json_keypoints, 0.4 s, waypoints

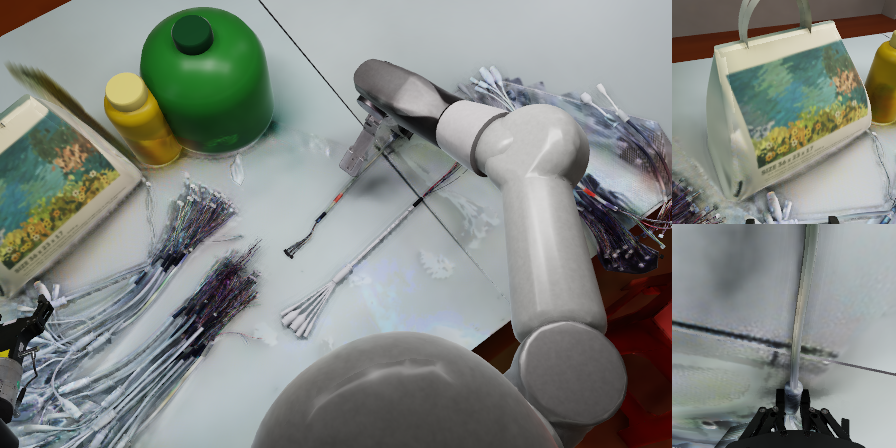R 525 -467 14, 7 -30 -95, 97 25 0, 14. L 567 317 169, 78 -24 -58, -29 -96 0, 69. Camera 108 2 1091, 28 -20 -94, -59 -81 0
{"right": {"points": [515.7, -430.9, 128.3, 508.0, -471.2, 14.2, 541.1, -462.5, 14.1]}, "left": {"points": [473.1, 345.2, 238.3, 553.6, 274.2, 168.6, 579.5, 359.8, 168.6]}}

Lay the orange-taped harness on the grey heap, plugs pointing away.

{"right": {"points": [520.7, -434.8, 171.3, 519.9, -473.2, 57.2, 539.2, -468.2, 57.1]}}
